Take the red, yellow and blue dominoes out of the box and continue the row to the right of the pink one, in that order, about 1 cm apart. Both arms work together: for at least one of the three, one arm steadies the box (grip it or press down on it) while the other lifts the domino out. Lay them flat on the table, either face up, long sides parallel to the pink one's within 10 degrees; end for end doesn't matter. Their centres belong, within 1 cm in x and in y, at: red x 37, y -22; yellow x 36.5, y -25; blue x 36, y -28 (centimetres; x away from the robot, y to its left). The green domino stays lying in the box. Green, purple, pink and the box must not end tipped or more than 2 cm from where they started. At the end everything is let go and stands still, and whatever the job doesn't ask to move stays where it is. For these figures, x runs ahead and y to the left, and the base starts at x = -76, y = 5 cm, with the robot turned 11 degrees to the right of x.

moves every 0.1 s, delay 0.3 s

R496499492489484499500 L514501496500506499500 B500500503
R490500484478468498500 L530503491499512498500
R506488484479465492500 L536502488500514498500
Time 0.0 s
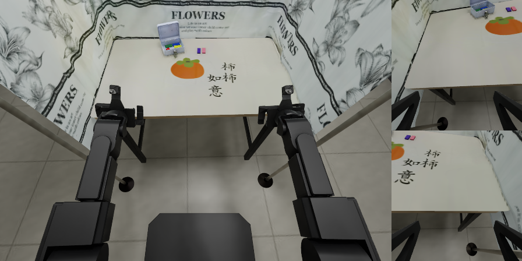C561 R573631352508555583599487499099e584604236 L434628349488552585599515505099e431606231

R505484490479465490500 L535505485500515499500
R494488492481464490500 L535506485499515499500
R493497490481464489500 L535504486499515499500
R497504488482466486500 L535504486499515499500
R497504492485466486500 L535505485498515499500
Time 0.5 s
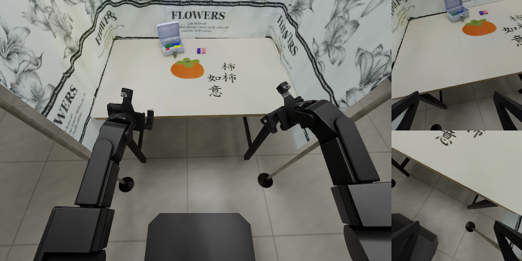C561 R567628342472584546578492562099e601594246 L450628346510551585598512482099e430605229

R491502495489464488500 L535505485498514499500
R492503497492464488500 L535505485499514499500
R491505498495463490500e500463548 L536505485499515498500
R489505501497462492500e493465547 L535506485498515499500
R494504503499461490500 L533505486498515499500
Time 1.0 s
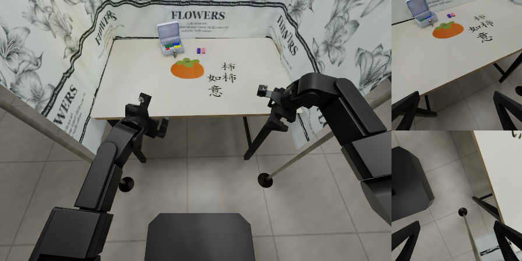C561 R561627337476597507520497598099e607579268 L468628341532551580590509458099e427604229

R487503505499462493500 L534504488498515499500
R468501503499461499500 L533503491499514499500
R474495504503454494500e486420557 L534502493500514499500
R480493503505451493500e479420551 L534504491499515499500
R489500499505448491500e472429543 L534505490498515499500
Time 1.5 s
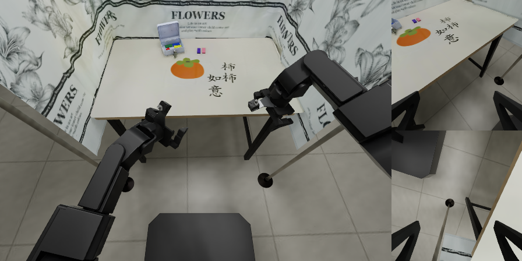C561 R555631337486599492456501590099e603562288 L485629334554550568577505436099e426604231

R489503495504445492500e468441534 L533504492498514499500
R486503494504446492500 L534504492498514499500
R479502493503451494500 L536504491498515499500
R476503494503455497500 L538504491498515499500
R488503494501475498500 L526502496499508499500
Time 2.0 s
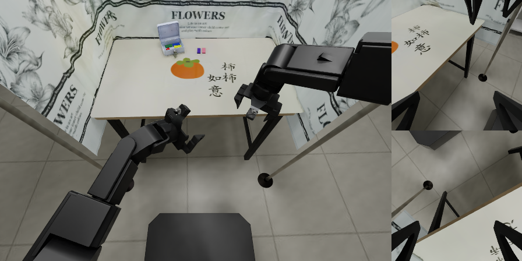C561 R548628342496600498409497542099e595537305 L500629329569550553560503420099e426603238

R498501495499493498500 L514501499499503499500
R499501497 L505502500
R499501497 L504503500
R498501498 L504502500
R498501498 L504502500
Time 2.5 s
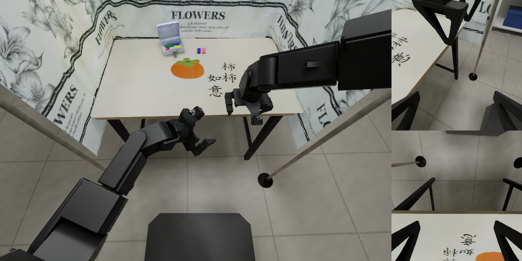C561 R541629341499600501400499495099e586528310 L510630326576550541547502412099e428602245

R497500499 L504501501
R498500500 L504500501
L503499500
hold
hold
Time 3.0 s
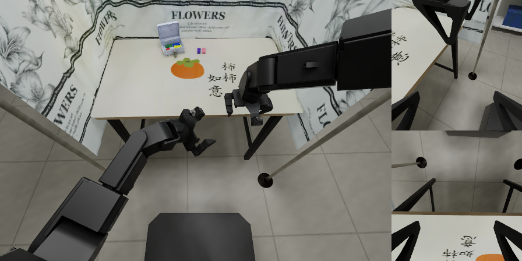C561 R541629341500600501400500494099e586528310 L510630326576550541547501412099e428602245

B505499502
B510498504
B515497506
B518496507
B520495508
B520495508
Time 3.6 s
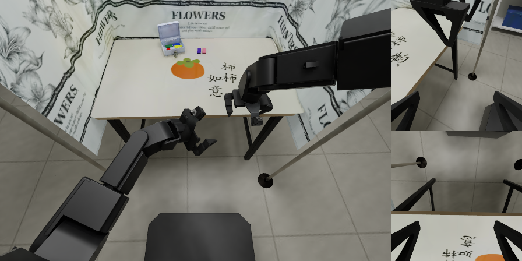C561 R541629341500600500400500494099e586528311 L510630327576550541547501412099e429602246

B520495508
B520495509
B520495508
B520494508
B520494508
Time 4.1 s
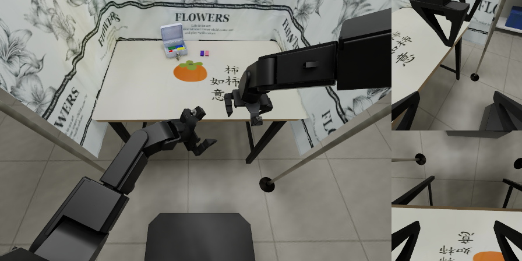C561 R542630340500600500400500494099e586529309 L511631325577550541546501411099e430604244

B520494508
B520495508
B520495508
B520495508
B519495509
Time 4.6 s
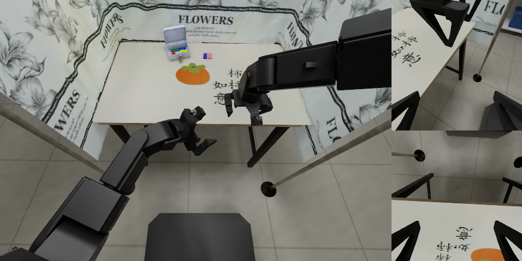C560 R540628339500600500400500494099e584527308 L509629325577550540546501411099e427601244

B519495508
B519495508
B520494508
B520494508
B520494508
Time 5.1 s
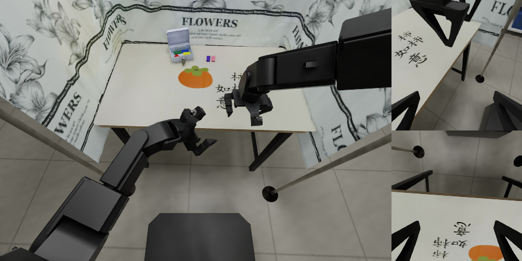C561 R539634339500600500400500494099e584533309 L509635325576550541547501412099e427608244

B520495508
B520495508
B520495508
B520495509
B520494509
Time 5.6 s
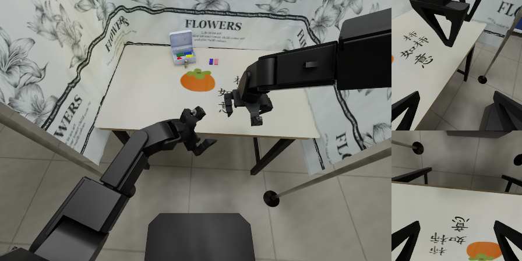C561 R541626341500600500400500495099e585525311 L510627327577550540546501411099e428600247

B519494508
B519494508
B519495508
B520495508
B520495508
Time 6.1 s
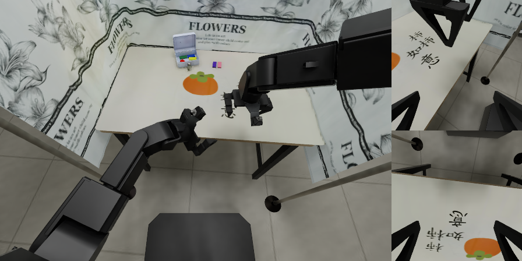C561 R542632342500600500400500494099e586531312 L511633328576550541547501412099e429605246

B520495508
B520495508
B520494508
B520494508
B520494508
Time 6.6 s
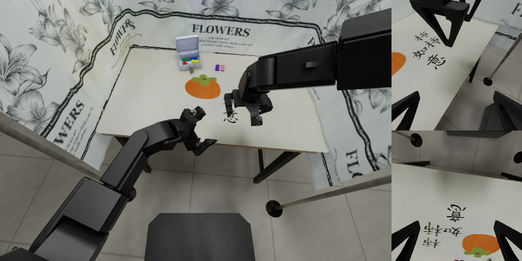C561 R541629341500600500400500494099e586528311 L511630327577550541546501411099e429602246

B520495508
B519495509
B519495508
B519495508
B520495508
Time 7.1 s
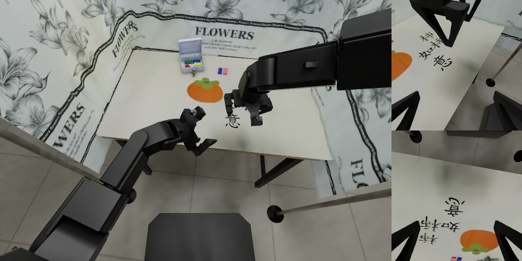C561 R542630340500600500400500496099e586529309 L511631326577550539544501410099e428604247

B520494508
B520494509
B520494509
B520495508
B519495508
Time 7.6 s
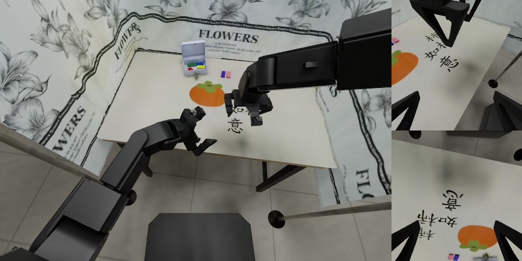C560 R548630343500600500400500495099e592529313 L517632329577550540546501411099e435604248

B519495508
B519495508
B519495508
B520494508
B520494508
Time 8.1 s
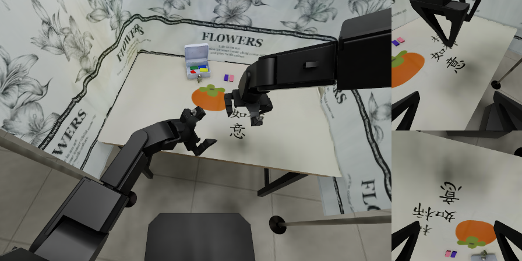C561 R541632340500600500400500494099e586531310 L511634325576550541547501412099e429606244

B520494508
B520494508
B520495508
B520495508
B519495508
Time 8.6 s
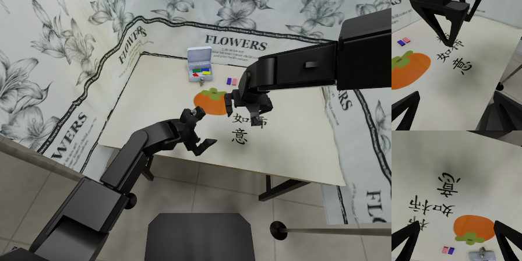C561 R543629340500600500400500494099e587528310 L512630326577550541546501411099e430603245

B519495508
B519495508
B520495508
B520495508
B520495509
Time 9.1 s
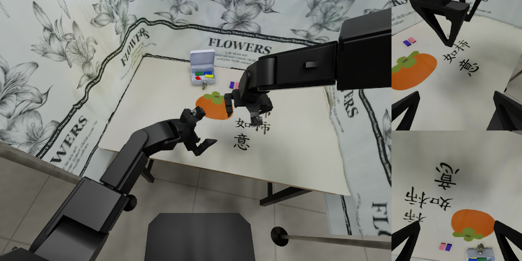C561 R539630340500600500400500495099e584529309 L509632326577550540546501411099e426604245

B520495509
B520495508
B520495508
B520495508
B520495508
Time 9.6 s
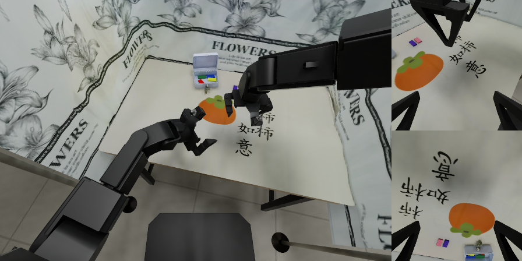C560 R543630342500600500400500494099e588529312 L513631328576550541547501412099e431603247

B519496508
B519496508
B519496508
B520496508
B520496508
